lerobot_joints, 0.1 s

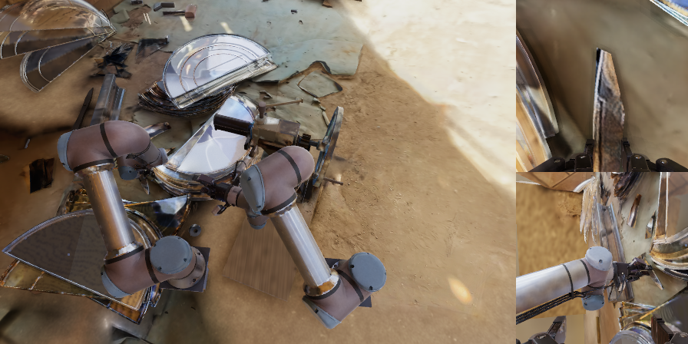R joints 130 -35 117 -247 -61 -97, 331 315 328, 33 92 -23, -8 -21 -97, 88. L joints 117 -28 95 -156 -90 0, 497 707 15, 0 0 -100, -46 89 0, 30. Camera -185 34 1357, 50 2 -87, 8 -100 2
{"right_j1.pos": 130.1, "right_j2.pos": -34.7, "right_j3.pos": 117.0, "right_j4.pos": -247.2, "right_j5.pos": -61.2, "right_j6.pos": -96.6, "right_grip.pos": 100, "left_j1.pos": 117.0, "left_j2.pos": -28.1, "left_j3.pos": 95.3, "left_j4.pos": -156.4, "left_j5.pos": -89.8, "left_j6.pos": 0.2, "left_grip.pos": 34}

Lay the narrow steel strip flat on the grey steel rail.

{"right_j1.pos": 130.1, "right_j2.pos": -34.7, "right_j3.pos": 117.0, "right_j4.pos": -247.2, "right_j5.pos": -61.2, "right_j6.pos": -96.6, "right_grip.pos": 100, "left_j1.pos": 117.0, "left_j2.pos": -28.1, "left_j3.pos": 95.3, "left_j4.pos": -156.5, "left_j5.pos": -89.8, "left_j6.pos": 0.1, "left_grip.pos": 1}
